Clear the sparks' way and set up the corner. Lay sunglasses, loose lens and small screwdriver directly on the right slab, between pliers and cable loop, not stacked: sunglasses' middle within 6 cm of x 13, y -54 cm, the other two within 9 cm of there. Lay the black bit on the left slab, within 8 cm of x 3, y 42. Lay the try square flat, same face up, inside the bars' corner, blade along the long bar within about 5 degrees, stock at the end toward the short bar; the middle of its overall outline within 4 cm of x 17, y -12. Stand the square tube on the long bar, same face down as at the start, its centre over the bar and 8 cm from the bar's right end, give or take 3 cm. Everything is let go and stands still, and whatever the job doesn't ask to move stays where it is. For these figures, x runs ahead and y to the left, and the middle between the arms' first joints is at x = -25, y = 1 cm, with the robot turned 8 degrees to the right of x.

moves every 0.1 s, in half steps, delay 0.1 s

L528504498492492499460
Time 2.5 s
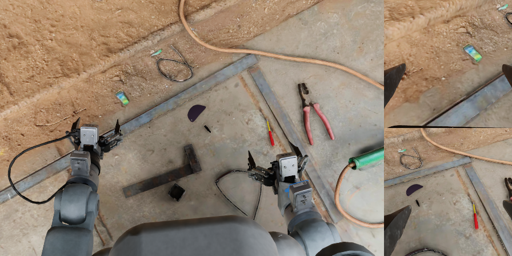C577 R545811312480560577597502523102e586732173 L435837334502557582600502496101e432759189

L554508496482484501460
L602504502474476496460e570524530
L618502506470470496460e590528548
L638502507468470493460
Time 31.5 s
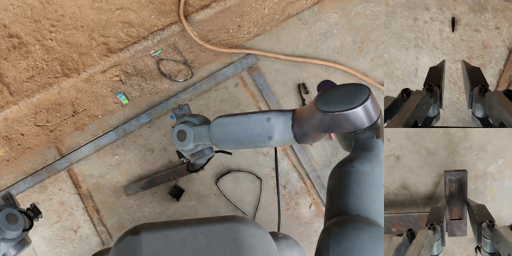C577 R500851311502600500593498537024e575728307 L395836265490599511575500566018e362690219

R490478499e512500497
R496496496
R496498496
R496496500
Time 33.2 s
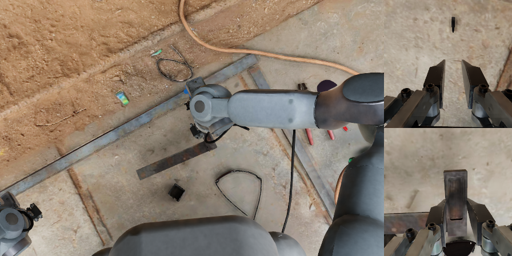C577 R512845330500600499589500545024e583718310 L395836265490599511575500566018e362690219

R583502613502494498490e502452520
R585506613502494498490e490448527
R569532590502494496490
R549556564502496496490
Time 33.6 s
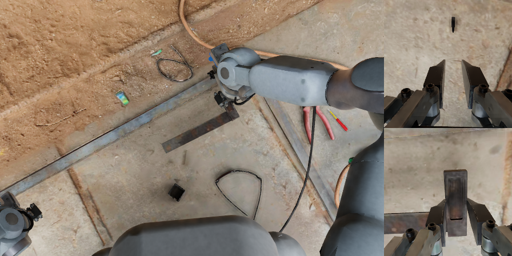C577 R526847351500600500587500549024e583712313 L395836265490599511575500566018e362690219

R522570522
R512566505e449522506
R504546500e455508510
R506528502
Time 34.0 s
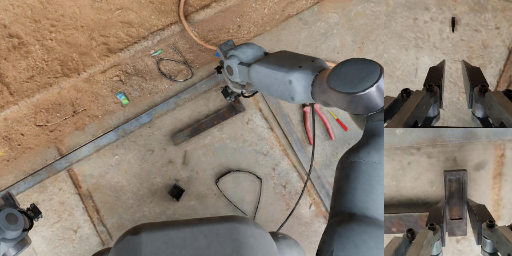C577 R528860353500600499586500551024e576715314 L395836265490599511575500566018e362690219

R507512509502500498515
R502506504500500500515
R498502500500500500513
R502502500500500500505
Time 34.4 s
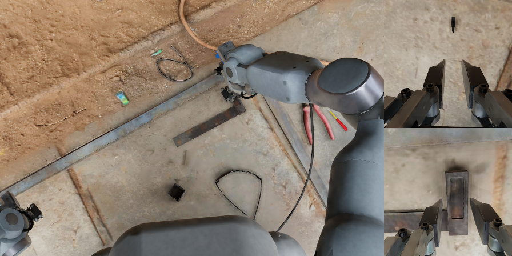C577 R529861354501600500587499550037e573716314 L395836265490599511575500566018e362690219

hold
hold
hold
hold
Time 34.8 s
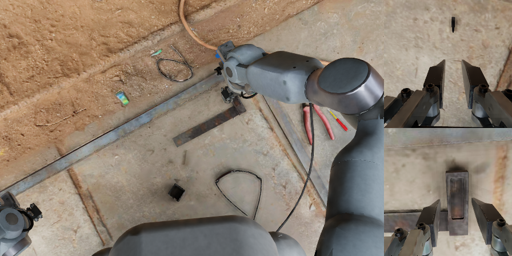C577 R529861354501600500586500550038e575714314 L395836265490599511575500566018e362690219

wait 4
R500470500
R500440500
R484412481502496502500
R466402455504492504500e539412515
R441438411505484506520e523436512
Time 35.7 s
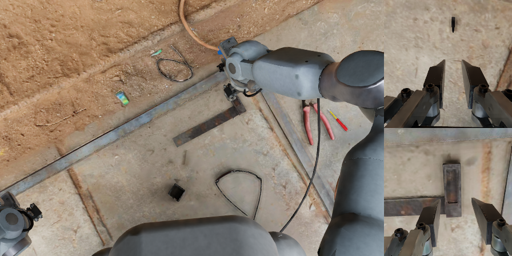C577 R527847351500600502586499551038e580707315 L395836265490599511575500566018e362690219

R437476388509478507520
R435500362505478506515
R435500364505478506505
R433498368505478508500
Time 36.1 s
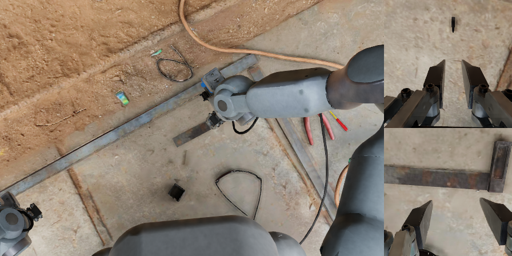C577 R515844330495599510578498562058e582703316 L395836265490599511575500566018e362690219

R433500366505480508500
R434500368505480508500
R433500366505478510500
R434500370505478510500e477560484
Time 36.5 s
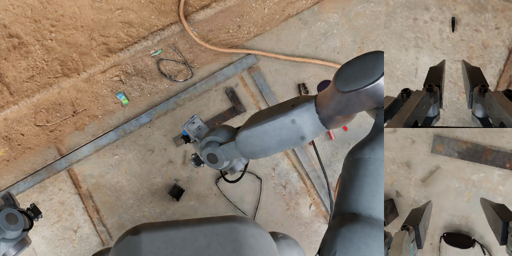C577 R502843306487598515569498572058e578710315 L395836265490599511575500566018e362690219

R438500371503480508500e474568478
R445500389501484508500
R451498410501486508500
R478498454502494502500
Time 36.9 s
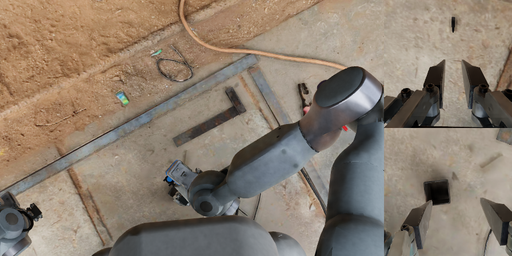C577 R491844286480597516560499580058e574720312 L395836265490599511575500566018e362690219

R494498479e501516492
Re508506495
hold
hold
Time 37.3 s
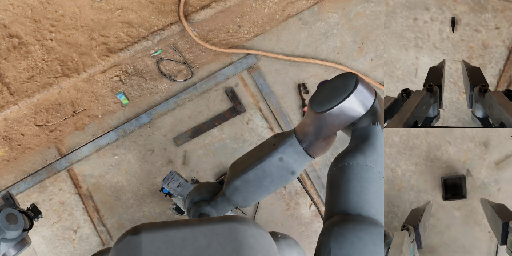C577 R490844283480597516559499580058e572723311 L395836265490599511575500566018e362690219

hold
R494524503
R489548507500498500500
R491558511
R495552512e500536478
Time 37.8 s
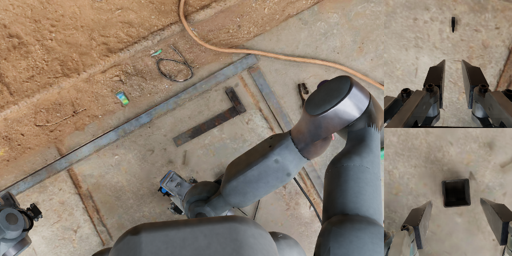C577 R489851284479597516559499581058e571726309 L395836265490599511575500566018e362690219

R495538508e508532477
R496524502
R498510504500500500460
R498504502500498500460
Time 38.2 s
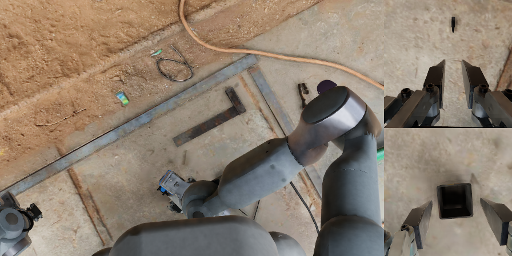C577 R488856285480597516559499581049e571730307 L395836265490599511575500566018e362690219

R496500500500498500460
R498500502500500500465
R498500502500500500465
R498500502500500500465
